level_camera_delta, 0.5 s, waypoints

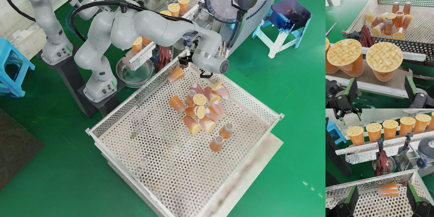R 135 1178 986, -49 54 69, 82 1 57, 88. L -228 1263 1231, 74 53 -42, -50 1 -87, 88. Camera 1399, 0 88 47, 100 0 0

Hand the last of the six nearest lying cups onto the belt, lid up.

R500500500500500499499 L484481501498501500500
